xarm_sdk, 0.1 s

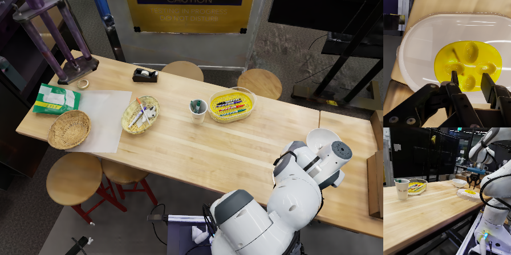R 217 -303 95, 1 0 -100, 100 4 1, 35. Camera -113 175 1202, 47 0 -88, 0 -100 0
arm.set_servo_cartesian([217.0, -303.0, 95.1, 179.7, 0.1, 92.3])
arm.set_gripper_position(346)

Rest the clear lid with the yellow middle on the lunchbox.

arm.set_servo_cartesian([223.9, -300.4, 70.5, 179.9, -0.3, 95.2])
arm.set_gripper_position(344)
